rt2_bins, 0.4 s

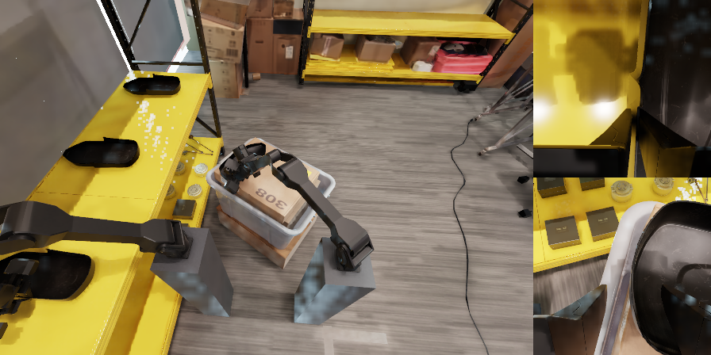R 430 185 -118, 23 57 -79, 95 -29 6, 44. L -160 656 44, 13 11 -99, 99 2 13, 3. Camera -254 -20 799, 61 3 -79, 7 -100 1

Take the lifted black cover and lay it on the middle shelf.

0 129 133 120 128 128 128 130 128 129 121 128 128 128 255
